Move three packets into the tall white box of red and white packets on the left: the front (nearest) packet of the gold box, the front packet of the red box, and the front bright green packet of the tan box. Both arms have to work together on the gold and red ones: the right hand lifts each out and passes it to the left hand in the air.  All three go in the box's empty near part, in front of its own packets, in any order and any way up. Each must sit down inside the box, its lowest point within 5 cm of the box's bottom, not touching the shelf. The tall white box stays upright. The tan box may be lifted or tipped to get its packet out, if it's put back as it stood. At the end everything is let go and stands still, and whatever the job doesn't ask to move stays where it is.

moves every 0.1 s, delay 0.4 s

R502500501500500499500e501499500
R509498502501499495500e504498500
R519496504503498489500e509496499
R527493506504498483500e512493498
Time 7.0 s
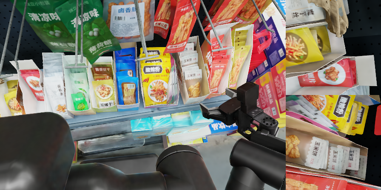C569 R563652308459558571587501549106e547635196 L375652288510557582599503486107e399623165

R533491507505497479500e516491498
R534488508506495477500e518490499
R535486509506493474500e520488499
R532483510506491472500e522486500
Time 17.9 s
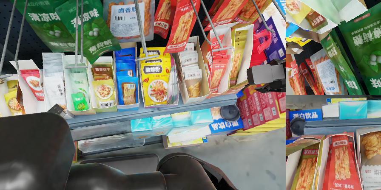C569 R600638315497597525487475596040e592595218 L445631291557508582532406487090e387618165

R500500500500500500460
R500500500500500500460
R500500500500500500473
R500500500500500500493
R501500499499500500494
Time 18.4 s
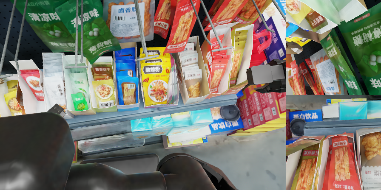C569 R600638315497597525487475596033e592595218 L445631291557508582532406487090e387618165

R501500499499500500494
R500500499500500500494
hold
hold
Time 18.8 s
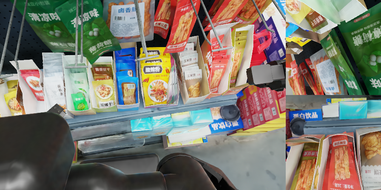C569 R600638315497597525487475596006e592595218 L445631291557508582532406487090e387618165

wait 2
R501496496504500501494 L505499499499500497500
R501492492507500501494 L509499499498500495500
R501489491509500501494 L511499498497500494500
R501487493509500501494 L511498498497500494500
R501490496507500501494 L507499499498500496500e497502503
R500490496508500501494 L508499499498501496500e496502503
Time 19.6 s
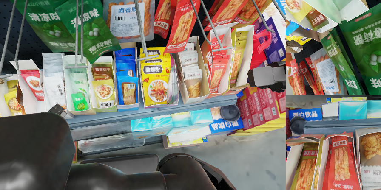C569 R600637313496596529487471595006e591596215 L446631291557507582529405488090e388619165

R500488494510500501494 L511499498498501495500
R500486493511500501494e489507483 L512498498497500494500
R500486494510500501494e490506485 L511498498497500494500
R501489492509500500494 L511498498497500493500e499503503
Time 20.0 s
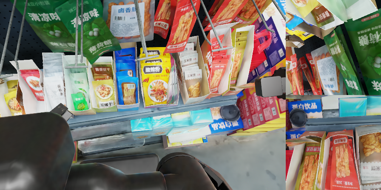C569 R601634310495593537487462592006e588599209 L450630291557506582523403491090e390620165

R501489491511500501494 L512499498497500493500e498504504
R501488491512500501494 L514499497497501494500
R501490493510501501494 L511499498497501495500
R501491492510500501494 L509498499498500495500
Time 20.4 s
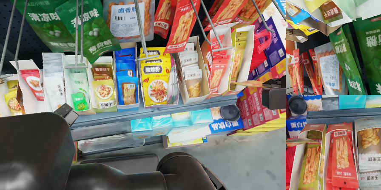C569 R601629307493586551488449585006e583603202 L454629290558503582513401495090e392621165

R500491491512500501494 L509498498498500495500
R502492489513501502494 L509498498498500495500e497503503
R501494493508500501494 L505499499499500497500e492503505
R502495493509500501494 L503501499
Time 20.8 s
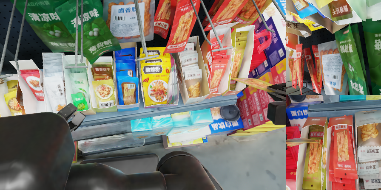C569 R601625303491578563489437577006e577608196 L459629289559502581505400499090e393622166

R501494491512500501494
R503496488512501502494
R502496494508500502494
R501496495507499503494 Le492501504
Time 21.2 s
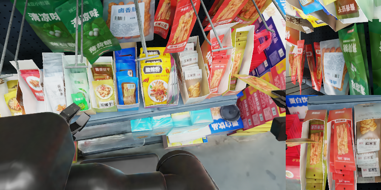C569 R602623299490569571490428569006e572612193 L462628289559500581500400500090e393623167

R499494494509497504494 Le491501504
R501496492509498505494
R501497496506499503494
R500497497506497504494
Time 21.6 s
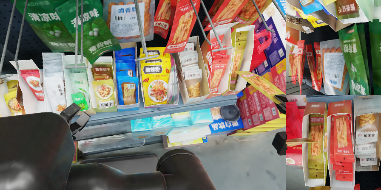C569 R602622295487558580492419557006e567616191 L461628289558500581500400500090e393623167

R498496496507495506494
R499498496506495507494
R499498498504496504494
R499498498504496505494
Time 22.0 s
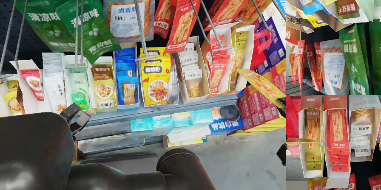C569 R602621292480549585495413549006e566617191 L462628289559500581500400500090e391624168

R497497498505495506494
R498499498504495506494
R498498498503495506494
R499499499502497503494
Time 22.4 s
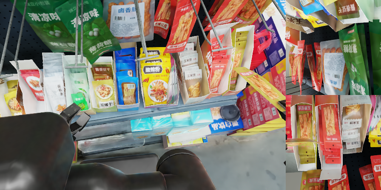C569 R601620290471541586500410543006e568616192 L462628289559500581500400500090e391624168

R499500499502496503494
R498498499503495506494
R498499499503494506494
R498499498503494506494 Le495501502
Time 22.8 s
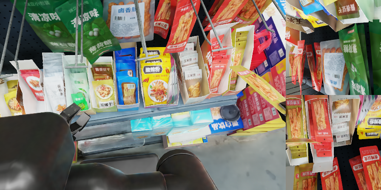C569 R601619288463535586504408539006e571614193 L462628289559500581500400500090e391624168

R499500499502496505494 Le495501503
R498501499502496504494
R498499499503495505494
R498499498503494506494
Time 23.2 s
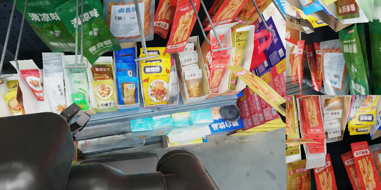C569 R600618287453527584509407535006e574612195 L461628289559500581500400500090e390624168

R498500498503494506494e507502511
R498501499501496504494e502508509
R498499503502499502494
R500497502
